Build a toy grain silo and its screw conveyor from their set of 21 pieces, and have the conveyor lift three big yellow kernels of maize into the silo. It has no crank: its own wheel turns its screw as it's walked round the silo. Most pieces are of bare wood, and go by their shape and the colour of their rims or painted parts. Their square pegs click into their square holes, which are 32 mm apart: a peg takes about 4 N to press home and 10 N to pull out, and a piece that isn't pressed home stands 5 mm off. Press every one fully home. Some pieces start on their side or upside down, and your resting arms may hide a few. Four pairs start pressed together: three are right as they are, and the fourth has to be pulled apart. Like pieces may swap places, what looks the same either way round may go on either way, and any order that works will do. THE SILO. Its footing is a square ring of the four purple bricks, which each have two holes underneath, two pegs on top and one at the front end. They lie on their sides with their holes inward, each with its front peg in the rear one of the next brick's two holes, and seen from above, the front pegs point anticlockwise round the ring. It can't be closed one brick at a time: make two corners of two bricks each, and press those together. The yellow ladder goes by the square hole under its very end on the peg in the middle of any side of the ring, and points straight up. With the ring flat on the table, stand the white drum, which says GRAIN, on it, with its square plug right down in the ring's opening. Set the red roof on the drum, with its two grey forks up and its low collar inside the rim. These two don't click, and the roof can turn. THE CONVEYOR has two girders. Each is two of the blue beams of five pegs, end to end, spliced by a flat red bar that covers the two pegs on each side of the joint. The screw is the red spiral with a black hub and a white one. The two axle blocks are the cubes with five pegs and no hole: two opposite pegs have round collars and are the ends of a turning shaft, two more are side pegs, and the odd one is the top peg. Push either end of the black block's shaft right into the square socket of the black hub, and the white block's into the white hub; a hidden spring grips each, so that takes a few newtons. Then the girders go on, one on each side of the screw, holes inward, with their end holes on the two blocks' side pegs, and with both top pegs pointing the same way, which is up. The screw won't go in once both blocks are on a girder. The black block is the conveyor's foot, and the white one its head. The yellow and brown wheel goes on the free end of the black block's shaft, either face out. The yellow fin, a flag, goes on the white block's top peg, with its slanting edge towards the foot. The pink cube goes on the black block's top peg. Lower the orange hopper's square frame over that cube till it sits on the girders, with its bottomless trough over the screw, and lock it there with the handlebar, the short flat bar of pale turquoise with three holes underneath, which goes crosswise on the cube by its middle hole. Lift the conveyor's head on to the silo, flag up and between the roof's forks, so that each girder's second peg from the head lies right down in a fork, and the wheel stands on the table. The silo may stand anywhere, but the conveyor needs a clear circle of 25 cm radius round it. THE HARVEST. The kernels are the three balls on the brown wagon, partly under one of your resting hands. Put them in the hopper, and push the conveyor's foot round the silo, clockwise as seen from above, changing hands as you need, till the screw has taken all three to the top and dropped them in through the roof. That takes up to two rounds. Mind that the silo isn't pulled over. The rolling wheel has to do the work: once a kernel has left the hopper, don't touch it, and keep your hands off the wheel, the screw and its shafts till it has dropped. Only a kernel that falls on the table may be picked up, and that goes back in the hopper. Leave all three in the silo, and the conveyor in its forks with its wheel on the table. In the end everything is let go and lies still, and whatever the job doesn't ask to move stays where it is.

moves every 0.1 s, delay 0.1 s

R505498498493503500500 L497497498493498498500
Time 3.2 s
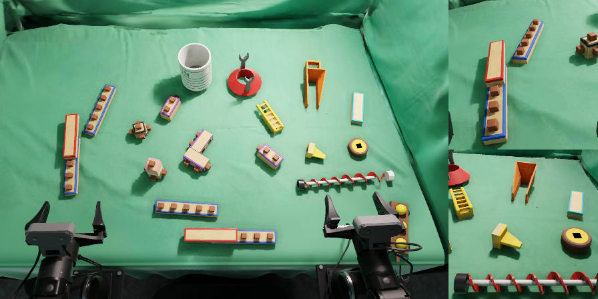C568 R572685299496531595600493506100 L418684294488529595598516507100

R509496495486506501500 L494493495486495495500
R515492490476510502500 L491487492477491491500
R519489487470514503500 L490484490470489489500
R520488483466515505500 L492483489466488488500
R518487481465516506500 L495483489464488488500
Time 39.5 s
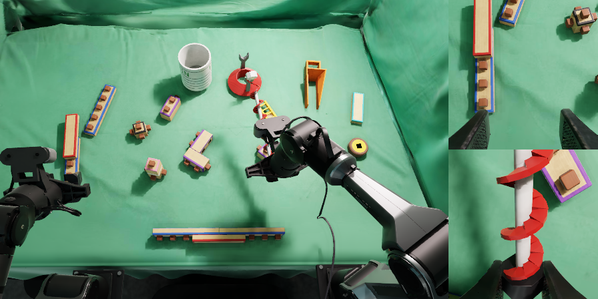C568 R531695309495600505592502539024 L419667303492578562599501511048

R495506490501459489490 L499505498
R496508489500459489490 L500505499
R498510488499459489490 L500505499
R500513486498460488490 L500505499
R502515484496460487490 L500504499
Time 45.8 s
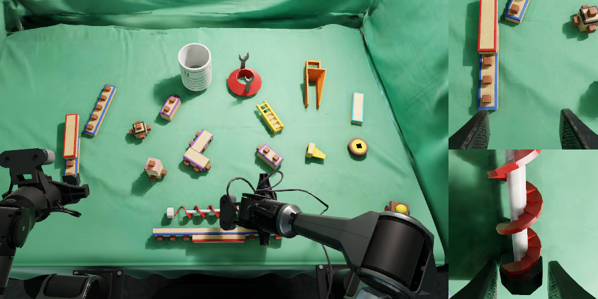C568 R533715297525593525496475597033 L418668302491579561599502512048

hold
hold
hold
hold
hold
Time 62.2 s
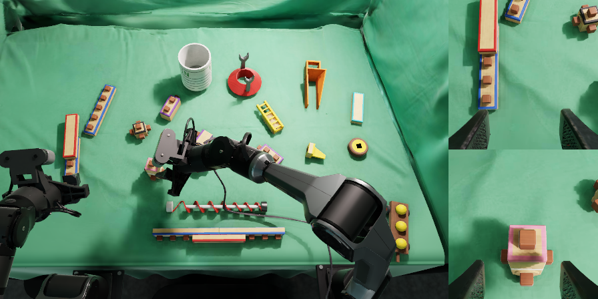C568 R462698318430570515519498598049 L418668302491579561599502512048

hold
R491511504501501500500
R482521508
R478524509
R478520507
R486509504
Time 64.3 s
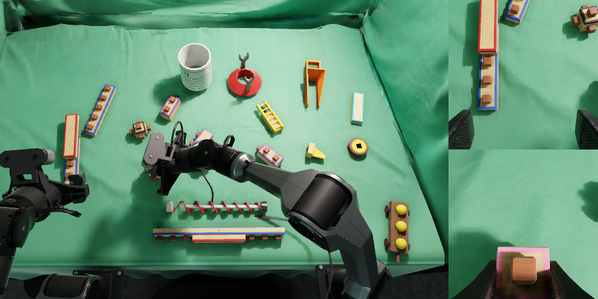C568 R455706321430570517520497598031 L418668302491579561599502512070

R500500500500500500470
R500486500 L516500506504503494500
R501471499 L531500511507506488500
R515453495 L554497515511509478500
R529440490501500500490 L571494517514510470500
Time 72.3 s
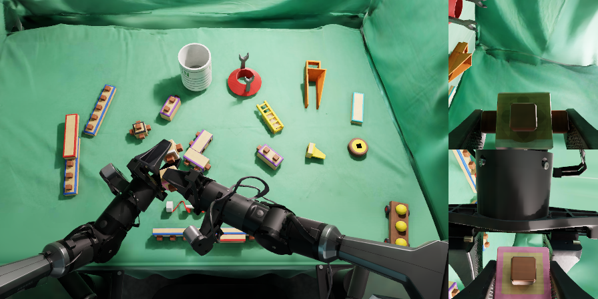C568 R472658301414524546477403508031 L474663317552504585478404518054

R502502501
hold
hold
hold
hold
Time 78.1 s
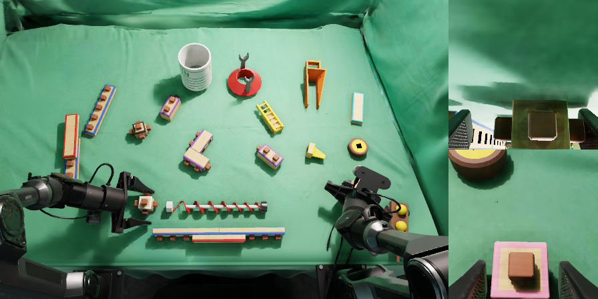C568 R591715311539570559587492452047 L456714295571571496502504600072

R495491494 L489486507
R491483487 L479477507
R491483484 L475474510507508501500
R492486484 L475476511513517503500
R496492490 L482484515519525504500
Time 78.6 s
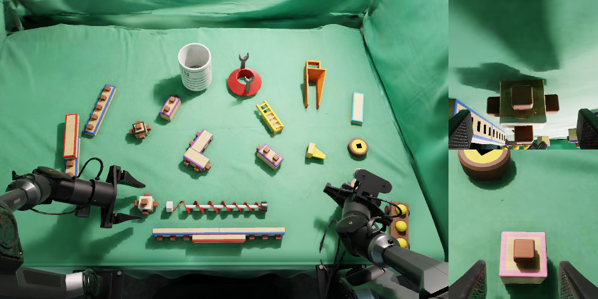C568 R587710307538570561587494452047 L448708299568573497509495599072

R500495495 L487491516522529504500
R501497499 L491495517524531504500
R501497501 L494497517523532504500
R501497501 L495497517523533504500
R501497501 L495498518522534504500
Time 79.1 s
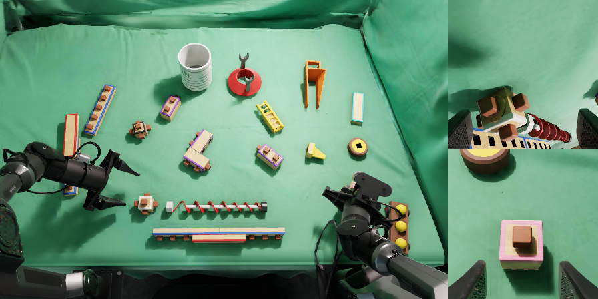C568 R587710306539570560587493451047 L444705306561579497546468583072

R501497501 L495498519522534504500
R501498501 L496497520521534504500
L496497520521535504500
L496497521521535504500
L496497521520535505500
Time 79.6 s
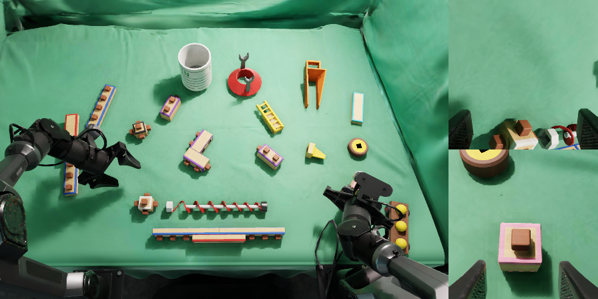C568 R587709306539569560587493451047 L441704316552585496579453539072

L497496522520535505500
L497496523519535505500
L497496523519535506500
L498495524519535506500
L498494525519536506500
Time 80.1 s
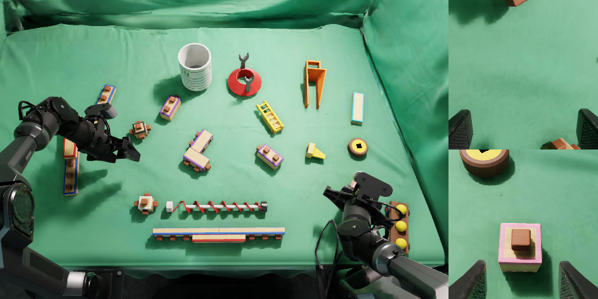C568 R587709306539569560587493452047 L440703327543590499589458483072

L499494526518536507500
L499493526518536507500
L500493526517536508500
L501492527517536508500
L502491527516535509500
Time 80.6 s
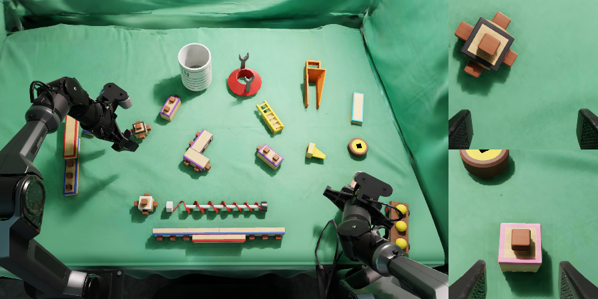C568 R587709306539569560587493452047 L440700338533594505571479432072

L503490527516535509500
L504496524513530508500
L505502521511526507500
L505511514506516505500
L505516509504508503500
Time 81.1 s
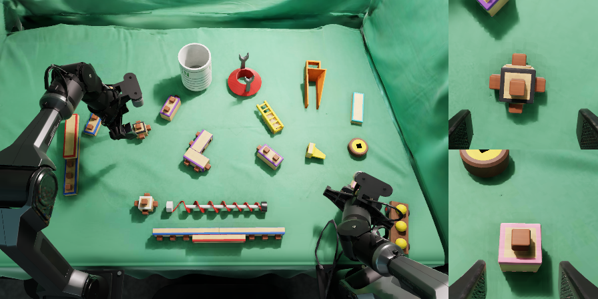C568 R587709306539569560587493452047 L442698347526596509536500407072

L503512507502502501500
L501507504
L500504502
L500502501
L499502501
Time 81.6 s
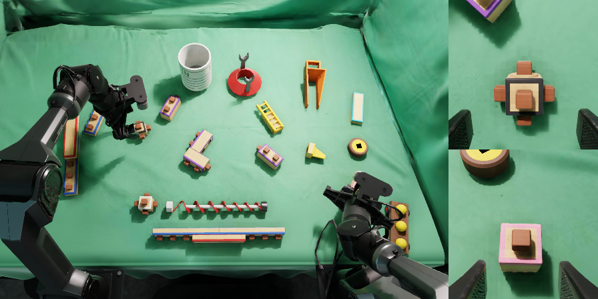C568 R587709306539569560587493452047 L443702349525596510532502405072

L500502501
L500502501
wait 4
L502510500
L504520501
L506527501
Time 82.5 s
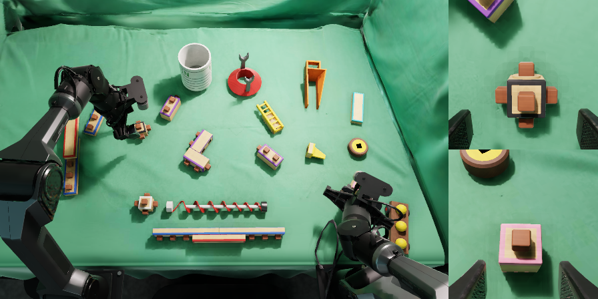C568 R587709306539569560587493451047 L443703349525596511532502405072

L508529501
L507523502
L507517502
L505509501
L504503500
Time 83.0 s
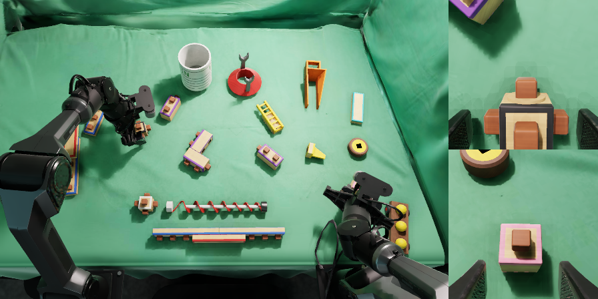C568 R587709306539569560587493451047 L445714350523597510531503405072

L503500500
L502500500
L502500500
L502500500
L502500500
hold
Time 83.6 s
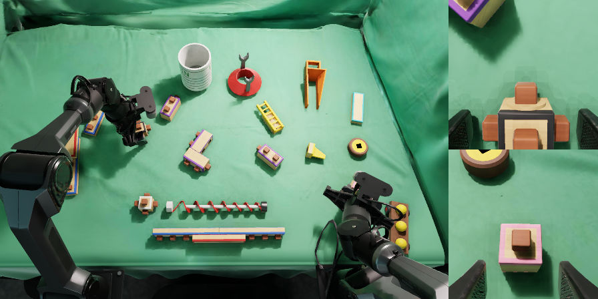C568 R587709306539569560587493451047 L446714350524597510532502405072

hold
hold
hold
L500500500500501500460
L500500500500501500460
L500500500500500500460
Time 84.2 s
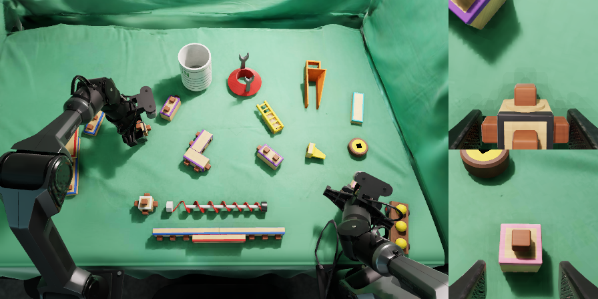C568 R587709306539569560587493451047 L446714350524596510531502405055

L500499500500500500460
L500499500500500500460
L500499500500500500460
R493487511506498504500 L500484500
R486474522513497508500 L500469499
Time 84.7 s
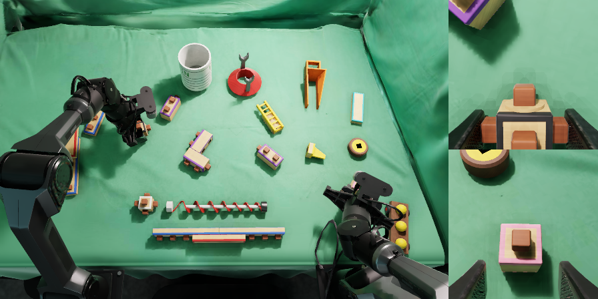C568 R587708307539569562587494451047 L446714350524596510531502405053

R477457533520494512500 L522460503502502500490
R471447538523492514500 L544456506504503499490
R469438539524490514500 L564464504505505499490
R468434536524489514500 L573472499505505499490
R469430532523487512500 L575480491503505499490
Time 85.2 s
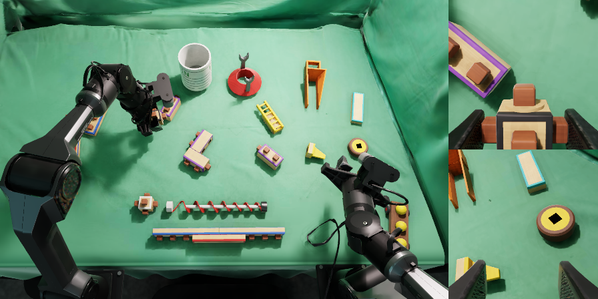C568 R577688321521554582590522462047 L462701353527595514526507404053

R469429528522486510500 L574486486502505499490
R469427523520485508500 L572490479500504499490
R469425519519484506500 L570491475500504499490
R469424513517482503500 L568494468500504499490
R469424509516481500500 L566496463499504500490
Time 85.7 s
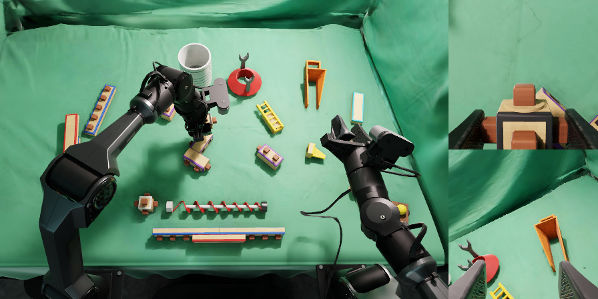C568 R562653334496525597590543493047 L498696345531594514516509402053

R470432501509478492500 L563499458499504500490
R471440495503476486500 L560500454498504501490
R488481483488482480500 L555503449498504502490
R505520474476490476500 L552505446498504502490
R527551467468500477500 L546508442498504503490
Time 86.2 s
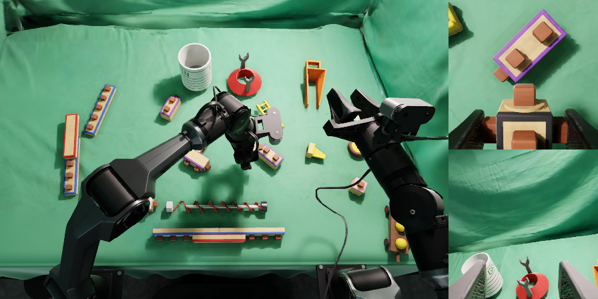C568 R554633332473523594594528520047 L523698327532594509509507401053

R535563463467506480500 L543510440497504503490
R538563458469510485500 L537513439498504504490
R540562456471512487500 L533515439498503504490
R535557458474512491500 L521522456499502504490
R529550461477511493500 L512529474499500503490
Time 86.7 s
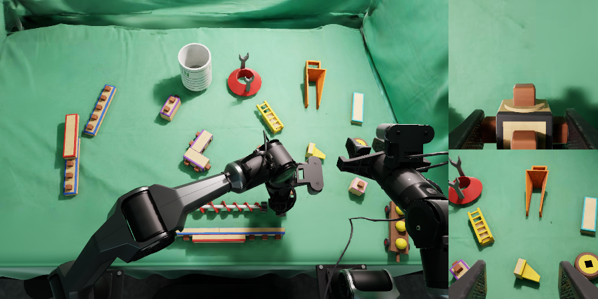C568 R570656315494563577600505504047 L541705301528596502500502400053

R520537470484508496500 L504526492
R513527478489506497500 L501523502
R507520485492504498500 L500513505
R505517488493503499500 L501504505
R502512492495502500500 L500500505
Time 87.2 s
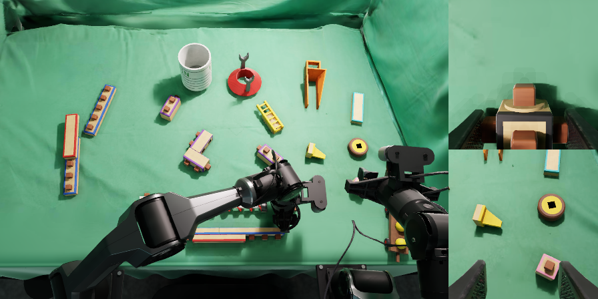C568 R579668304507576565600497493047 L543714296526597500499500400053

R500509495497501501500 L500500505
R499506497 L500500505
R499505497 L500500505
R498504498 L500500504
R498504498 L499500503
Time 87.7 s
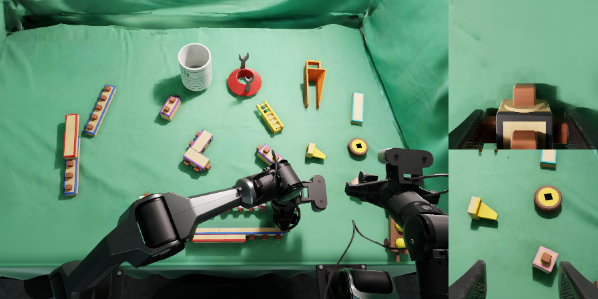C568 R579669303507577564600496493047 L544714296526596501500501400053

R498504498 L499500502
R499503499 L499500502
L499500502
hold
hold
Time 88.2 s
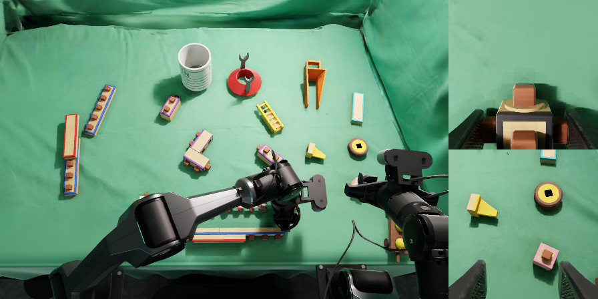C568 R579670303507578563600497492047 L544714296526596502500502400053

R499500500500500500525 L499500500500500500520
R499500500500500500525 L499500500500500500520
R500500500500500500512 L500500500500501500516
hold
L501499499
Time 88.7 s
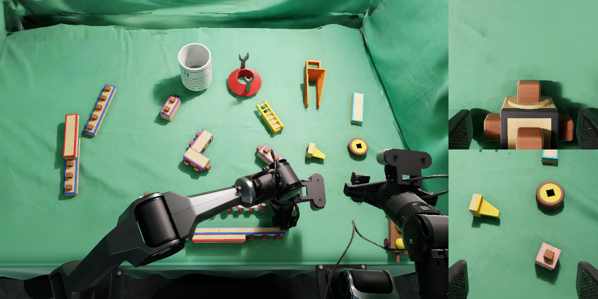C568 R579670303507578563600497492072 L543714297526597502501502400072

L501499499
L501499499
R495505503496493497500 L497484499
R489510505492487495500 L492469499
R480517509486478492500 L473462508501500502500
R473520511483473490500 L455460518501500504500
R470521511482469488500 L436471525502499507500
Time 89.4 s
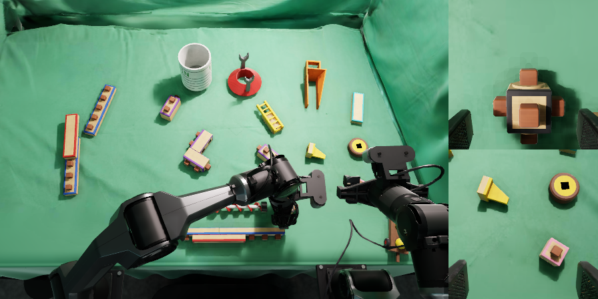C568 R575675303502584555599491509072 L540705298528596503500503400072

R469521509483467487500 L424481530502499509500
R468522507483466487500 L418488525502500510500
R467523505483466487500 L416490520501501510500
R467524502484466486500 L414493512500501510500
R468524499484466486500 L414494505500501509500
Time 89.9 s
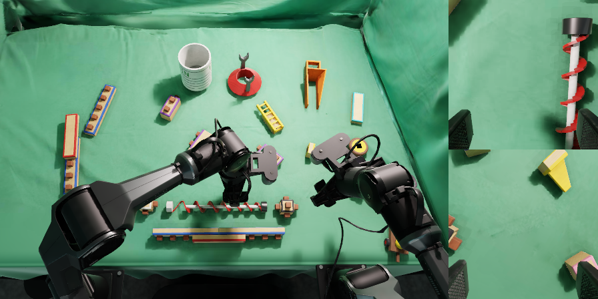C568 R561687305499596528577483561072 L505696309517598506502506400072

R469524497485466486500 L414497497499501509500
R469524495485466486500 L414499492499501509500
R469525492485465486500 L417503485499501509500
R470525490485465486500 L419505480498501509500
R473523489486468487500 L431511478498501508500
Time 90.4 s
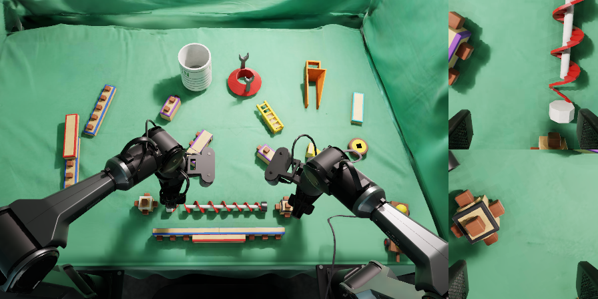C568 R550696302509599511539487591072 L473696305507600505502505400072

R477521488488471487500 L442515478497502507500
R482516490491477490500 L465520486498502504500
R487513492493482492500 L484523494
R491508495495487494500 L495516499
R493506497496491495500 L498508500
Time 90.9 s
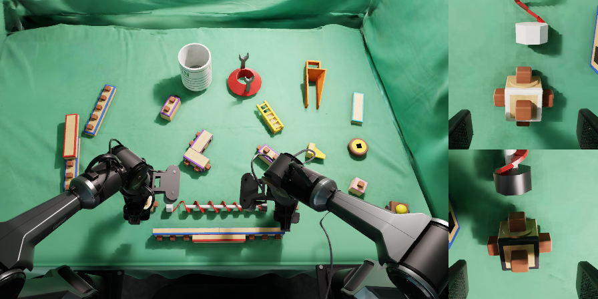C568 R542704297521598502503497600072 L456702297501600502501502400072

R496503498498495497500 L498504499
R497501499499497498500 L498504499
L498504499
L498504498
L498503498
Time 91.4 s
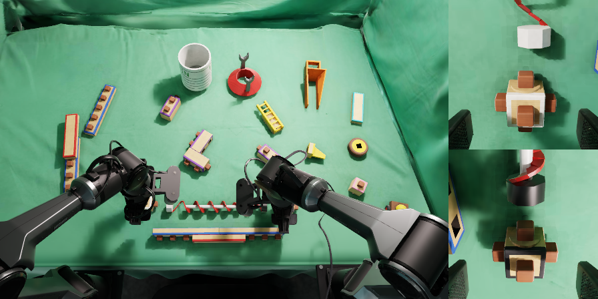C568 R541705296524597501498499600072 L456703298502600502501502400072

L498502499
hold
hold
hold
hold
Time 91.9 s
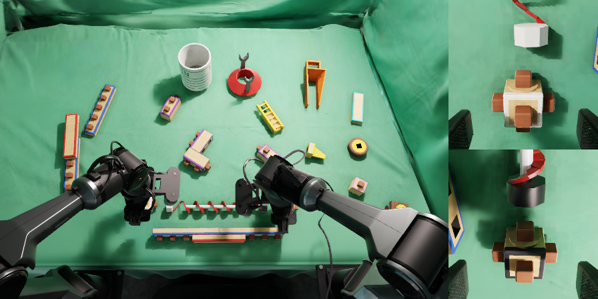C568 R541705296525597501497499600072 L456703297501600502500502400072

hold
R505513501 L497513501
R509526501 L494527502501501500500
R510532500 L495532502
R509531501 L498529502
R505520501 L500517502
R503510501 L501507502
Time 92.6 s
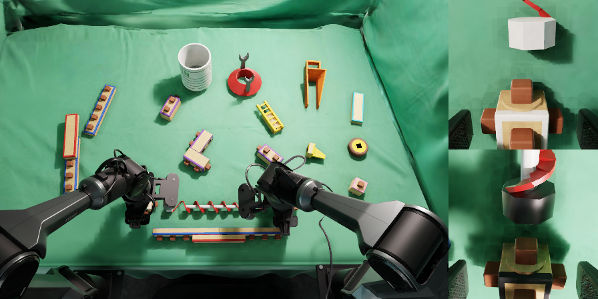C568 R543714296526597501496500600072 L454713297500600502499502400072

R502504500 L501501501
R502503500
R502503500
R502503499
R502502499
R502501500
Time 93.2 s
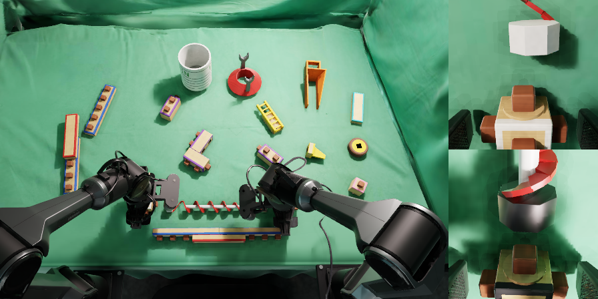C568 R544715297525597501495500600072 L454714297501600502499502400072

hold
hold
hold
R500500500500501500460 L500500501500500500460
R500500500500501500460 L500500501500500500460
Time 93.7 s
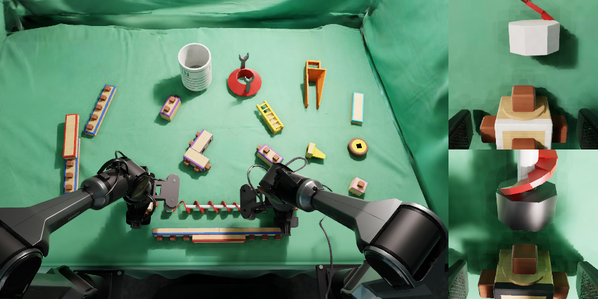C568 R544716297525597501496500600064 L454714297501600502499502400064

R500500500500501500460 L500500500500500500460
R499500500500500500460 L500500500500500500460
R500500500500500500460 L500500500500500500460
R500500500500500500460 L500500500500500500460
R496498500500500497490 L506498499500500503490
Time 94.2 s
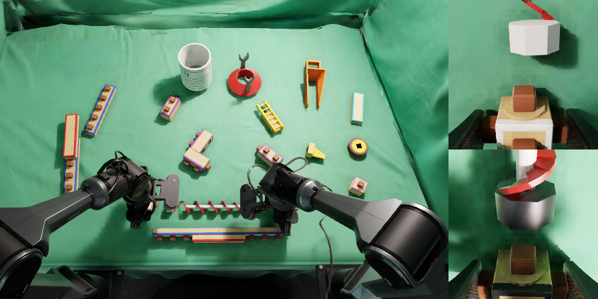C568 R544716297525597501497500600053 L454714297501600502499502400053

R493497500500500494490 L511496497500500506490
R492496500499500493490 L513495497500499506490
R492495500499499494490 L512495497500499506490
R495496500499499496490 L507495498499499504490
R497497500 L504496498499499503490
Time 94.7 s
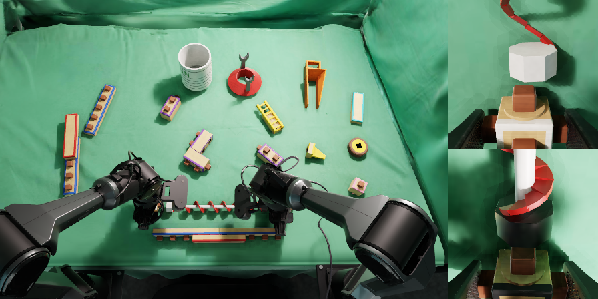C568 R542715297531595501497500600053 L457714297496600503499503400053

R499497500 L502497499
R499498500 L502498499
R499498500 L502498500
R498498500 L502497500
R499498500 L501498500
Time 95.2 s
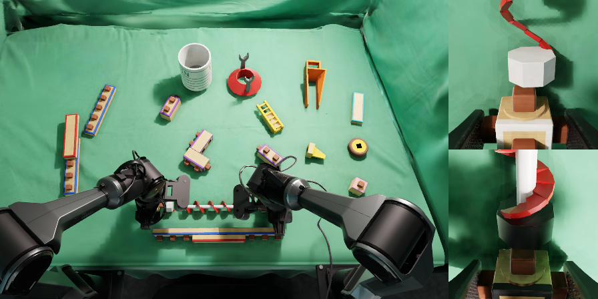C568 R542715296532595501497500600053 L458714297494600502500502400053

hold
hold
hold
hold
R497501501 L501501497500498499490
R494502501500500502490 L501502495500496499490
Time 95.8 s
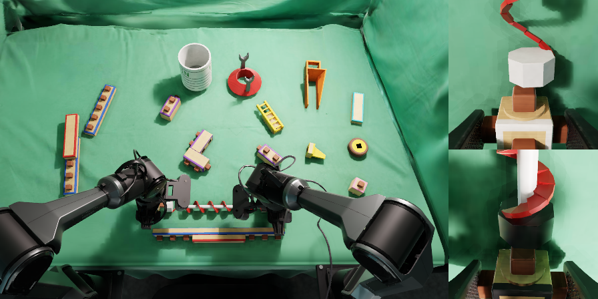C568 R542714297532595501496501600053 L458713297493600502500502400053

R492503501 L503503496500496499490
R490503501 L505504496
R489504501 L506504497
R489504501501500503490 L507504499
R490503501501500503490 L507503501501500498490
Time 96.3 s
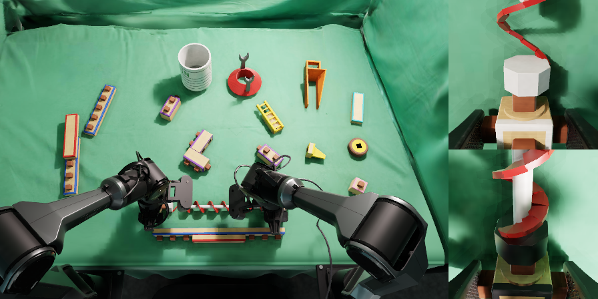C568 R539715297533595501495500600053 L459714296492600501503502400053

R490503501501501504490 L509502503502500497490
R488503502501500504490 L510501503502500496490
R487502502501500505490 L511501504502500496490
R488502502501500504490 L510501504502500496490
R491502501501501504490 L508501503502500497490
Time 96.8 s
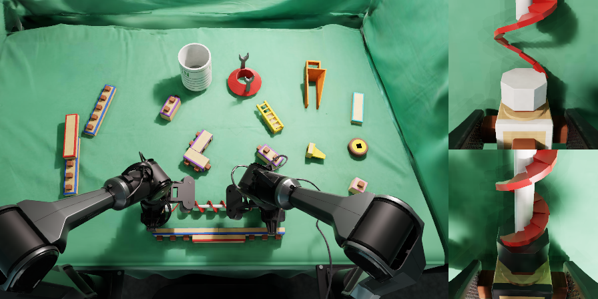C568 R538715298532595502495500600053 L461714296493600502502502400053

R493502501501501504490 L507501502502499497490
R493502501501501503490 L506501502501499497490
R493502500500501503490 L506501502501500497490
R493502500500501503490 L506501502501500497490
R494502500500501503490 L506501502501500497490
R494502500500501503490 L506500502501500497490
R494502500 L506500502
R494502500 L505500502
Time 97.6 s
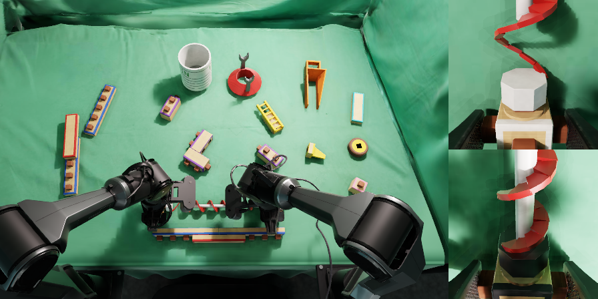C568 R538715298531595502495500600053 L461714296493600502503502400053

R495501501 L505500502
R495501501 L505500502
R495501501 L505500502
R495501501 L504500502
R495501501 L504500502
R495501501 L504500502
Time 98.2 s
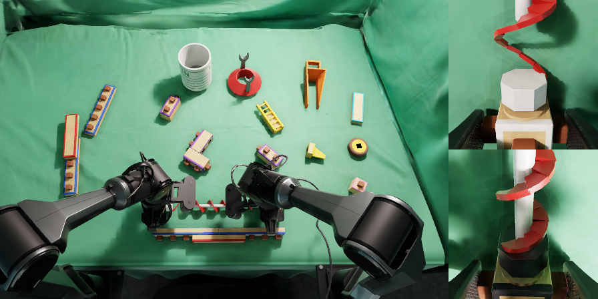C568 R537715297531595501496500600053 L461714296493600502502502400053

R495501501 L504500502
R496501501 L505500502
R496501501 L504500502
R497501501 L504500502
R497501501 L504500502
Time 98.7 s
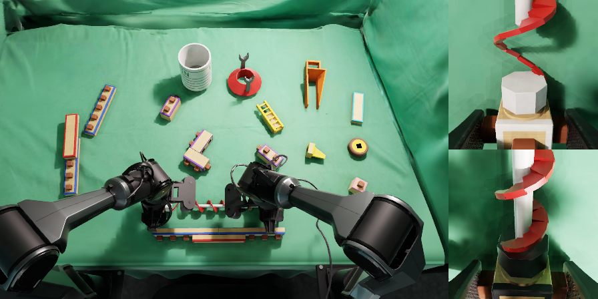C568 R537715297530595501497500600053 L461714296493600502502502400053

R497501501 L504500502
R497501501 L504500502
R497501501 L504500502
R497501501 L504500502
R497501501 L504500502
R497501501 L504500502
R497501501 L504500501
R497502501500498504490 L503501501500500496490
R497502501500497506490 L501502501499501494490
R489501503501497508490 L509501503501501492490
R482500505503497509490 L515499505502501492490
R480500507504497509490 L516498505503500493490
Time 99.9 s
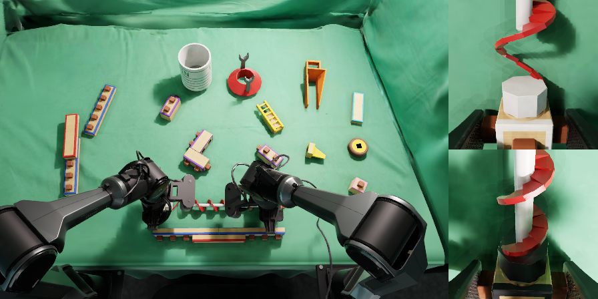C568 R536716297527596500497501600053 L463714297499600502501502400053

R477499508505497510490 L518496506504499493490
R474499509506497511490 L520496507505499492490
R472498510506496511490 L522495508505499491490
R473498510506496511490 L521495508505499491490
R473498510506497511490 L521495508505499491490
R486500505503497506490 L508499503502499496490
R500502500500498501490 L495502497499499501490
L497501497
R497501500501498502490 L498501498
R498501500501498502490 L498501498
R498501500501498502490 L498501498
R498501500501498502490 L498501498
R498501500 L498501498
R498501500 L498501498
R497501500 L498501498
R498501500 L499501498
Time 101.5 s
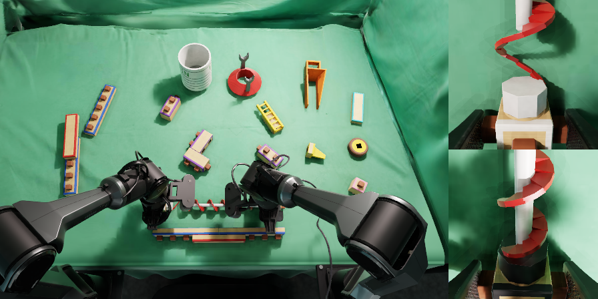C568 R536716297527596500497501600053 L463714297500600503501503400053

R498501500 L499501498
R498501500 L499501498
R498501500 L499501498
R498501500 L499501499
R498501500 L499501499
R498501500501498502518 L499501498499500500518
R498501500501498502518 L499501498499500500518
R498501500500498502515 L499501499499500501515
R509499498499499497500 L495500499499501503500
